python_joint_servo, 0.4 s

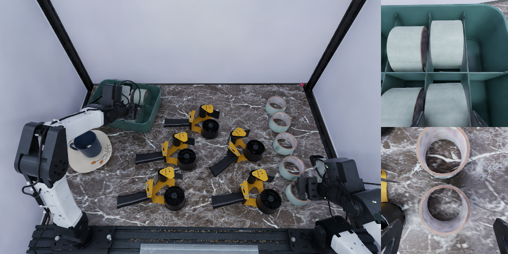R joints 17 30 31 -59 7 10, 162 -374 116, 52 2 -85, 4 -100 0, 94. L joints -14 109 74 -11 -2 -1, 495 298 102, 67 -11 -73, -17 -99 -1, 48. Camera -121 12 860, 57 3 -82, 2 -100 -2
right.servo_j([0.299, 0.530, 0.539, -1.038, 0.120, 0.176])
right.gripper.move(0.094)
left.servo_j([-0.244, 1.909, 1.283, -0.196, -0.032, -0.010])
left.gripper.move(0.048)

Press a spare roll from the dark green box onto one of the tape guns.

right.gripper.move(0.095)
left.servo_j([-0.247, 1.923, 1.284, -0.215, -0.028, -0.027])
left.gripper.move(0.032)
